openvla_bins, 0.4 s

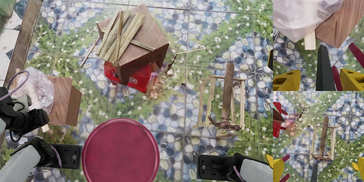R 369 -72 440, 4 -20 98, 100 4 -3, 94. L -374 122 726, -1 22 98, 89 -44 11, 48. Camera 1090, -2 -26 -97

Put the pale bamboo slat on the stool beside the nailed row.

128 128 128 128 128 128 255 123 141 146 128 128 129 132
